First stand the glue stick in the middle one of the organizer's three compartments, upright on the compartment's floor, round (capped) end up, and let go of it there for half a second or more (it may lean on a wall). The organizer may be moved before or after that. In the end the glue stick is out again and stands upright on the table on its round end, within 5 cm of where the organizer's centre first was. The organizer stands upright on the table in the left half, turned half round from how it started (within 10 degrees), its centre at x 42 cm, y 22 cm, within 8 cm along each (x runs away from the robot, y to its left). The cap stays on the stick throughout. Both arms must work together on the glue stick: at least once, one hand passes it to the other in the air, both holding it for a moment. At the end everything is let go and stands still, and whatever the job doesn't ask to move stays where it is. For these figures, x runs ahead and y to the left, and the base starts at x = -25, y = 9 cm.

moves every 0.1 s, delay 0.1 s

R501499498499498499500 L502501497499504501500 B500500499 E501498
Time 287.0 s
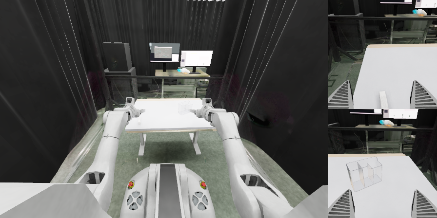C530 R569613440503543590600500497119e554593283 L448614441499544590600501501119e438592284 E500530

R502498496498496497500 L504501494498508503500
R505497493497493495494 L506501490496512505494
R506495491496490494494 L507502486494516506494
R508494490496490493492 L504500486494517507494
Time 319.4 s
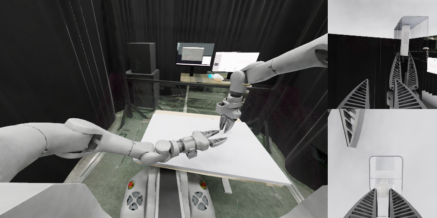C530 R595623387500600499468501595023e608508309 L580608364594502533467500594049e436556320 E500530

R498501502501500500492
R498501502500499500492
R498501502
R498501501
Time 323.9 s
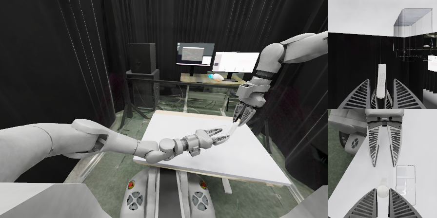C530 R598595370484599494467500594023e619496292 L585607366594500533467498594045e441556320 E500530

L512503504
L510503504
L510503505
L510503504
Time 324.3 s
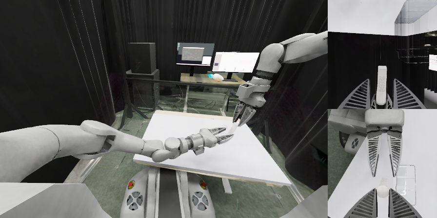C530 R598595370484599494467500594023e619496292 L591607368595500533467497594045e447558320 E500530

L509503503
L507503503
L506503503
L506504503
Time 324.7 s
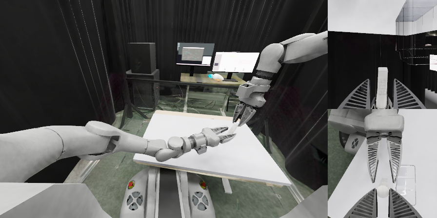C530 R598595370484599494467500594023e619496292 L594607369595500533467497594045e450558320 E500530

L506503503
L505503503
L502503502500500500464
L500503501500500500464
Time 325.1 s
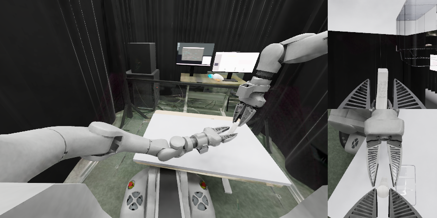C530 R598595370484599494467500594023e619496292 L596607370595500533467497595035e453558319 E500530

L500502501499500500485
L500501501499500500490
L500501501500500500490
L500501501500500500490
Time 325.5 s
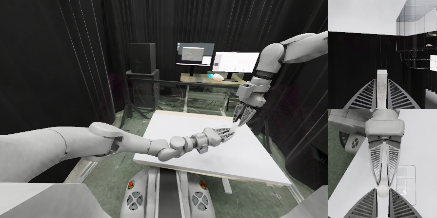C530 R598595370484599494467501594023e619496292 L596607370595500532468497595020e453559319 E500530

hold
hold
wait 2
R500500501500500501520
R500500501500500501520
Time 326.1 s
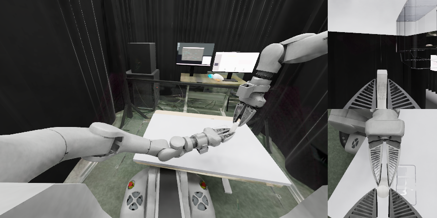C530 R598595370484599494467500594026e619496292 L596607370595500532468497595020e453559319 E500530

R499500500500500501514
R498500499
hold
hold
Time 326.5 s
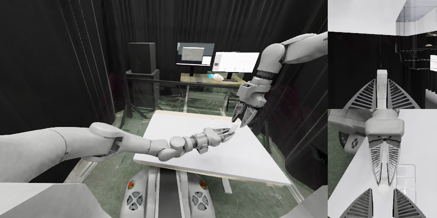C530 R598595370483598494467500595042e619496292 L596608370595500532468497595020e452559319 E500530

hold
R499491501500500500510 L494500493
R499483501500500500510 L488500486
R494491513502500496519 L482498478
R489504524503500493515 L477496475
R490509520502500494508 L481495480
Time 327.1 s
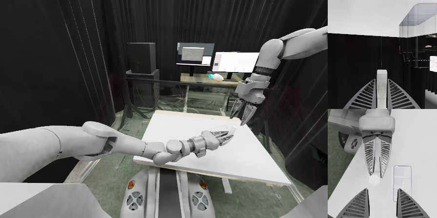C530 R596591373486599495467500594060e617495294 L591609364595501533467497594020e447558319 E500530

R491516518501500494512 L482495481
R490520524502501492512 L479496476
R492518520502500493506 L482496480
R495519513502500495511 L484495484
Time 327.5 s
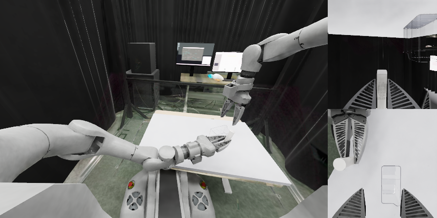C530 R591597381494600498467500595074e611494301 L583608355595501533467497595020e438557319 E500530

R497521511501501496510 L485496483
R497520508500500497506 L486496484
R498516507 L489496488
R500512506501500498500 L492496491
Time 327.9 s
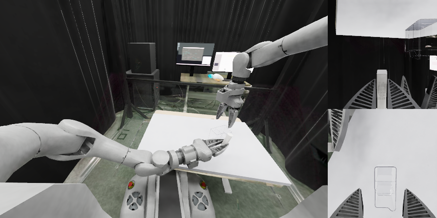C530 R589604385498600499467501595083e607496306 L577608349594501533467497594020e432556318 E500530

R502511504501500498505 L493496492
R502509502501500499505 L495496492
R502509501 L496496493
R503509501 L496497493
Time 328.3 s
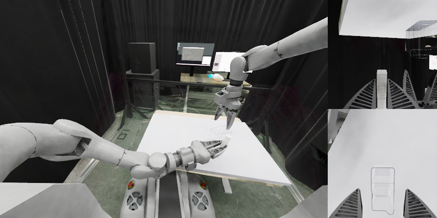C530 R588607386499600500467500594087e607497307 L574608347594501533467497594020e429556318 E500530

R503509500 L496497494
R504508500 L496497494
R504507500 L497496495
R504505500 L499496496
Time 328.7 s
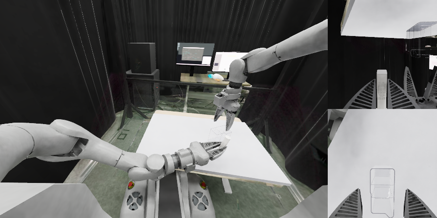C530 R588610386499600500467500594088e607498307 L572608345594501533467497594020e427556317 E500530

R504503500 L500497497
R504502501 L501497498
R504502501 L501497498
R503502500 L501497498
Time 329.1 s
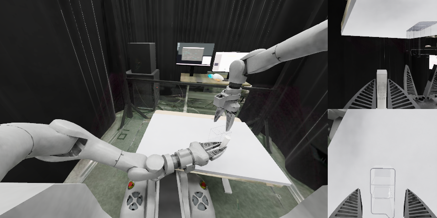C530 R588611386499600500467500594088e607499307 L572608345594501533467497594020e427556317 E500530

R502501501 L501497498
L500498498
hold
hold
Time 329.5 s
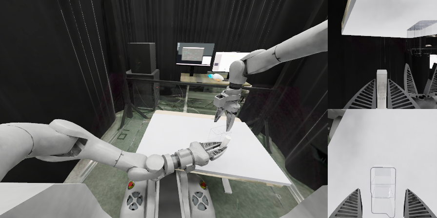C530 R589611386499600500467500594088e607499308 L572607344595500532468497595020e427556317 E500530

hold
R500512500
R500522500
R501523499
R501518499
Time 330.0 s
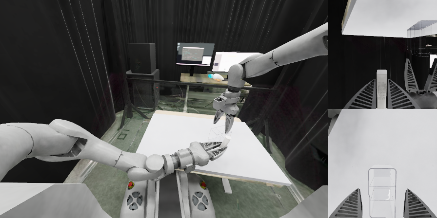C530 R588616387499600500467500594088e606501308 L572607344595500532468497595020e427556317 E500530

R501514499
R501512499
R500511500
R500509500
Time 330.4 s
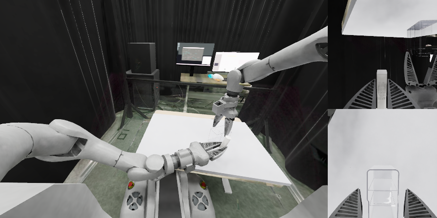C530 R589622387499600500467500594088e606504309 L572607344595500532468497595020e427556317 E500530

R500508500
R500507500
R500507500
R500506500e502508501
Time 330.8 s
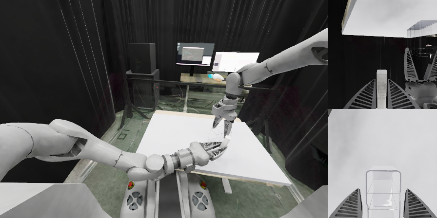C530 R589625386499600500467500594088e606505310 L572607344595500532468497595020e427556317 E500530

R500504500500500500468e502507500
R500502498499501500468
R499500498499500500485
R499501498499500500485
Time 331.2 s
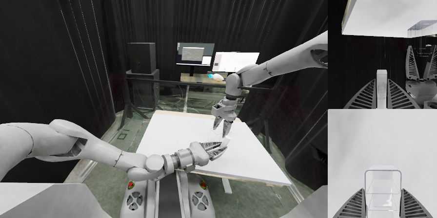C530 R589626387500600500467500595071e606507310 L572607344595500532468497595020e427556317 E500530

R499501498500500500485
R498501498
R498500499
R499500499
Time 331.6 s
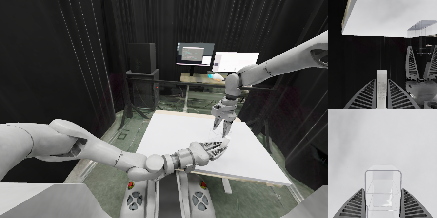C530 R589626387500600500468500595071e606507310 L572607344595500532468497595020e427556317 E500530

R499501499
R499501499
R499500499
R499500499
hold
R499495499499497501490
R499490499499495501490
R499488500500490500490
R496487502501485500490
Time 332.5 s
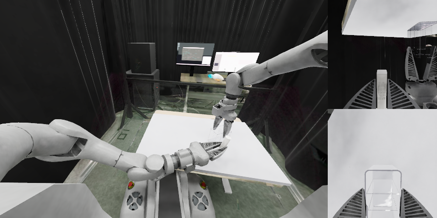C530 R589625386500600499462501593071e606507310 L572607344595500532468497595020e427556317 E500530

R492489502500482500490
R490491502500480500490
R487495502500479500490
R485498502500480501490
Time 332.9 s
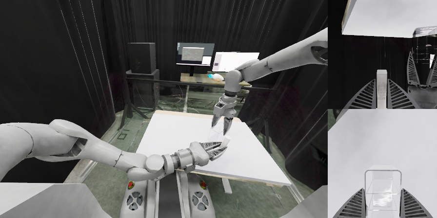C530 R586621387500600499439501579071e605506311 L572607344595500532468497595020e427556317 E500530

R484499502500480501490
R484500501500480500490
R482500501500479500490
R481499501500479501490
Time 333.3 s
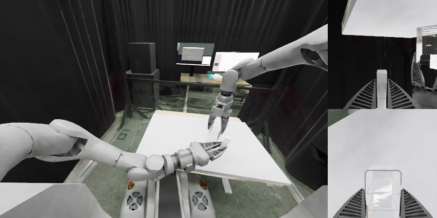C530 R581621387500600500419500559071e602508314 L572607344595500532468497595020e427556317 E500530

R481499501500480501490
R481500501500480500490
R479500501500480500490
R478500500500480500490
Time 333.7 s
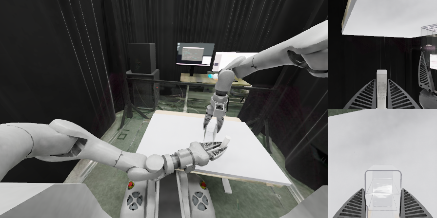C530 R574621388500600500405500533071e597510317 L572607344595500532468497595020e427556317 E500530

R479500500499480500490e485513510 L500500500487500495490
R478499500499480501490e483515510 L500500500475500491490
R480502499499480501490 L500500499462500487490
R479501499499480500490 L500500499454500484490
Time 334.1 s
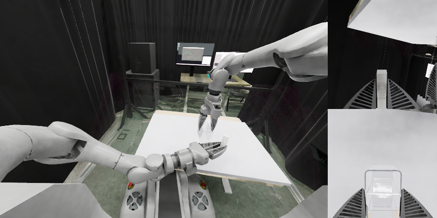C530 R565620389500600500400500503071e590514321 L572607345595500532468524592020e426558316 E500530

R477501499499480500490 L500499497451500482490
R477501499499480500490 L501502495451500482490
R477502498499481500490 L501503493450501483490
R477502497499481501490e483496504 L501503492451501483490
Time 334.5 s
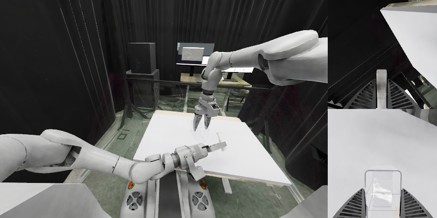C530 R557620390500600500403500474071e582518324 L572606346594500534482584551020e422561312 E500530

R476501497499480501490e486490503 L500502493451501483490
R475496503501479500490 L500503493451502482490
R474496503501480500490 L501501493451501482490
R474497503501480501490 L500503495451501483490
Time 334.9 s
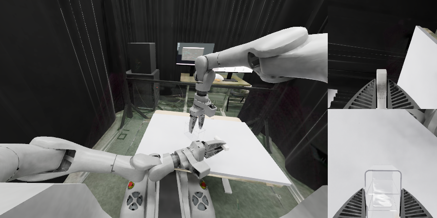C530 R549621389500600499415500448071e576516326 L572606345594500534507598481020e418564309 E500530

R476497503501480501490 L500502495452501482490e495516485
R477497503500480500490e486482500 L500502497452500482490e497518484
R477497503500479500490e485481500 L500504494450501483490
R474493507502478501490 L500501496451501482490
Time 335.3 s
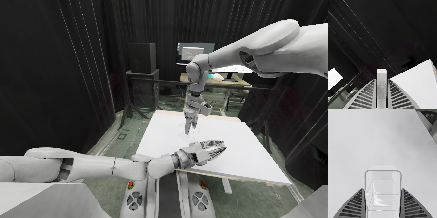C530 R541622388500600498433499426071e571512326 L572607345594501533527556422020e416569304 E500530

R477496504502479501490 L500499498461500485490
R479497503501480500490 L500501498468500488490
R480497503500480500490 L504502509483499494490e503509494
R480497503501480501490 L508504518495498500490e508506500
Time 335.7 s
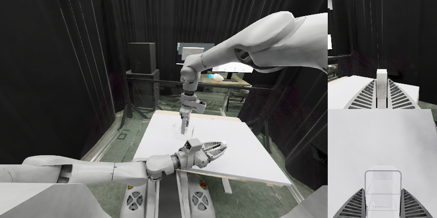C530 R532621389500600499458499409071e568508326 L573607345594500533533503406020e417572301 E500530

R483498503501482501490 L511510525497498503490
R486499503501484500490 L513509531498498503490
R488500503501486500490 L513506532499497503490
R488500502500486500490 L513506531499497503490
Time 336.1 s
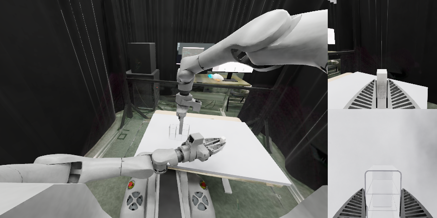C530 R527622390500600499481499402071e566508326 L577610355593505535535500406020e422573303 E500530

R489500502500486500490 L514507533498497503490
R489501502501487501490 L513506531498498502490
R490503501500487501490 L513506531499498502490
R491504501500486500490e493498500 L514507534499497503490
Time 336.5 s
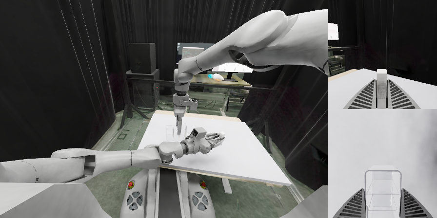C530 R523622390500600499501499400071e564507326 L582614367592509538538500408020e430572307 E500530

R491504502501487500490e492497500 L513506531498498503490e522500506
R487501502501486501490 L514506530498498502490e524500505
R491501504501486500490 L514512527498498503490
R493502502500488500490 L513510525499498503490
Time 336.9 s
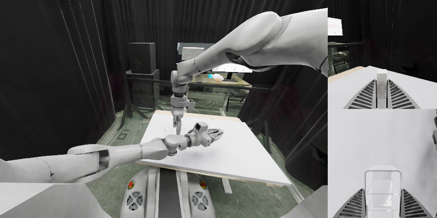C530 R520624390500600499520499402071e563507326 L587617380590514541541500409020e439572310 E500530

R495502501500493501490 L508503518
R497502501500496501490 L506507510
R499502502501497500490e496496499 L505510509
R500502501501497500490e495495499 L505510508
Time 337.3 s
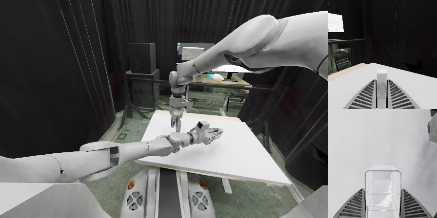C530 R519625390500600499530499404071e562508326 L590621386589517542542501409020e447570312 E500530

R495498503 L505509505499499500490
R496498502 L504507504
R498499503 L503505503
R498499503 L502505502
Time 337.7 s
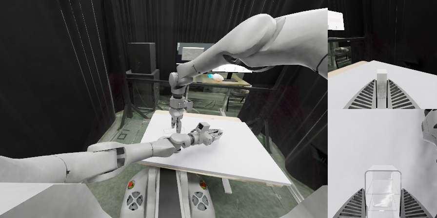C530 R519626390500600499532499405071e562507326 L592625388589518542543500410020e452571311 E500530

R498500503 L502505501
R498500503 L501505501
R498501503e494498499 L501505501
R498501502e494497499 L501503501
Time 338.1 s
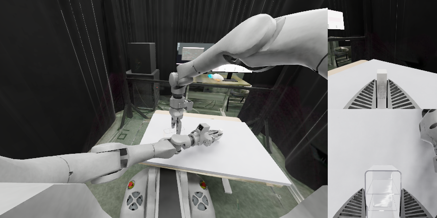C530 R519626390500600499532499405071e562507326 L593627388589518542543500410020e455571311 E500530

R497500502
R497500502
R498500502
R498500502
R498500502
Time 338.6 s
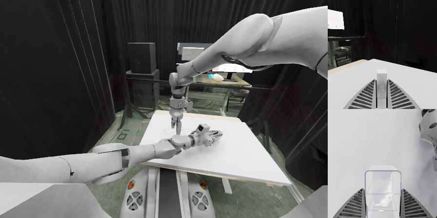C530 R519626390500600499532499405071e561506326 L593628388589517542543500410020e456571311 E500530

R498500502
R498500502
R498500502 L500502500
R498500502 L500503500
R498500502 L500504500
R498500502 L500504500
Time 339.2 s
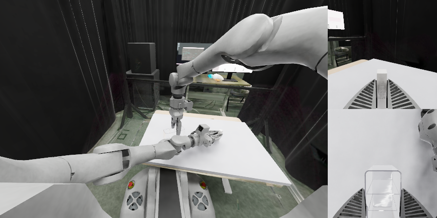C530 R519626390500600499532499405071e560506326 L593628389589517542543500410020e456571311 E500530

R498500502 L500504500
R498500502 L500503500
R498500502 L500503500
R498500502 L501503500
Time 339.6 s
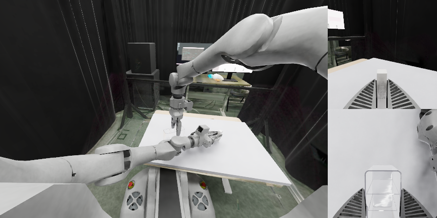C530 R519626390500600499532499405071e560506326 L593630389589517542543500410020e458572310 E500530

R498500502 L501504500
R498500501 L500505499
R500500500 L500500500
hold
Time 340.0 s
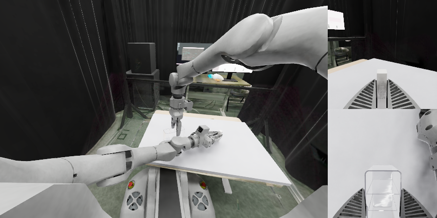C530 R519626390500600500532500405071e561506326 L593630389589516542543500410020e459572310 E500530

R500499500
R499498501
R499498501
R499499501500500500515 L500502501500500500526
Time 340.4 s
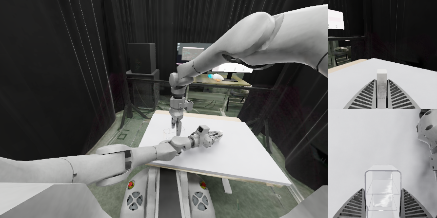C530 R519626390500600500532500405071e561505326 L593630388589517542543500410020e458572310 E500530

R499499501500500500515 L500502500500500500526
R498491502500500500514 L493498496500500499522
R499484501 L486494493500500499508
R498480503 L480497491
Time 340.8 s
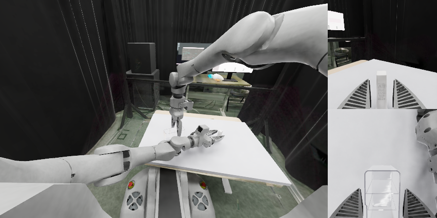C530 R519624390501600499532499405085e561505325 L592628388589516542543500410047e456572310 E500530

R497481502 L480497491
R496484501 L483498492
R497487500 L486499494
R497490500 L489500496
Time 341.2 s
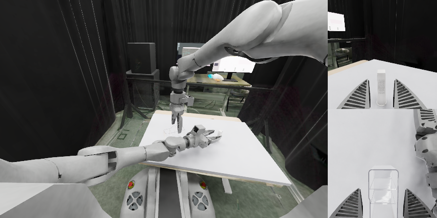C530 R520618391501600499532499405086e561501325 L585626385589516542543500410049e444573310 E500530

R496491500 L491501496
R496492500 L493501496
R497493500 L494501497
R496493500e496493498 L494501497
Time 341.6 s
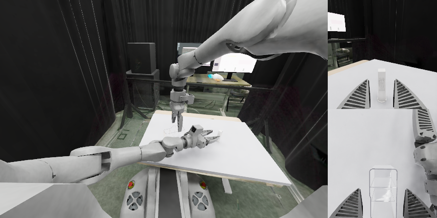C530 R520616391501600500532499405086e561499324 L582625383589516542543501410049e439573309 E500530

R496493500e496493498 L494501497
R497493502 L494501496
R498495502 L496502497
R499497502 L499503499
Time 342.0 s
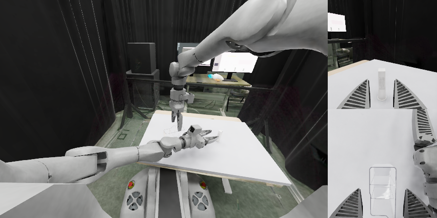C530 R519614390500600499532499405086e560498324 L580624382589516542543501410049e437573309 E500530

R498497501 L500503500
R499497501 L500503499
R499499501 L500503500
L500503500
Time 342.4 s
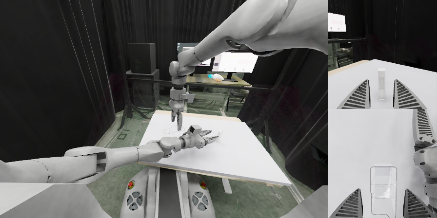C530 R519613390500600500532499405086e560497323 L579624382589516542543500410049e436573309 E500530

L500502500
hold
hold
hold
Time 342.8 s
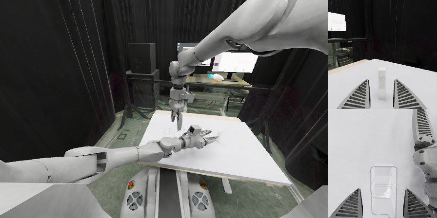C530 R519613391500600500532500405086e560497323 L579624382589516542543500410049e436573309 E500530

hold
hold
hold
hold
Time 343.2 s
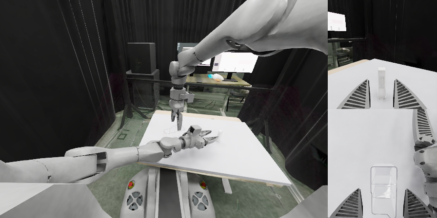C530 R519613391500600500532500405086e560497323 L579625382589516542543500410049e436573309 E500530

hold
hold
hold
hold
